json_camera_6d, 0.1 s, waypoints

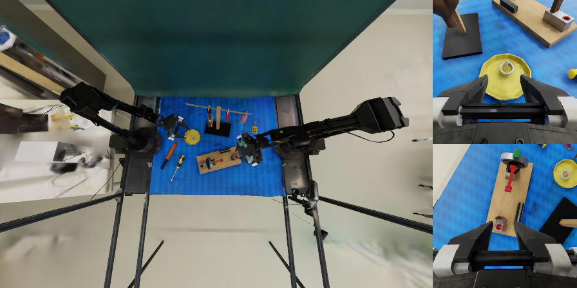R 114 51 615, -51 37 78, -47 -88 11, 34. L -191 -66 779, 80 40 44, -36 92 -18, 49. Camera 802, 0 -20 -98
{"right": {"position": [0.114, 0.051, 0.615], "rotation": [-0.720, 0.310, -0.621, -0.469, -0.877, 0.106], "gripper": 0.034}, "left": {"position": [-0.191, -0.066, 0.779], "rotation": [0.475, 0.014, -0.880, -0.360, 0.916, -0.179], "gripper": 0.049}}

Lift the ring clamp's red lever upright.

{"right": {"position": [0.059, 0.078, 0.644], "rotation": [-0.796, 0.094, -0.599, -0.260, -0.946, 0.196], "gripper": 0.034}, "left": {"position": [-0.191, -0.066, 0.779], "rotation": [0.475, 0.024, -0.880, -0.366, 0.915, -0.172], "gripper": 0.050}}
